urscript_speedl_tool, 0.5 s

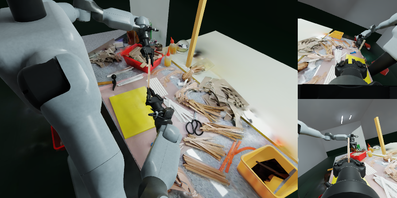R -2 574 597, -29 2 96, 92 28 28, 11. L 14 556 788, 23 50 -84, -84 -33 -43, 20. Camera 791, 0 74 67, 100 0 0

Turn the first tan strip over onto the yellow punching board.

speedl(in_tool([-0.085, -0.054, -0.005, 0.00, -0.41, -0.14]), a=5) # right
rq_move(255) # right
speedl(in_tool([-0.091, -0.042, -0.022, 0.11, -0.40, 0.09]), a=5) # left
rq_move(198) # left
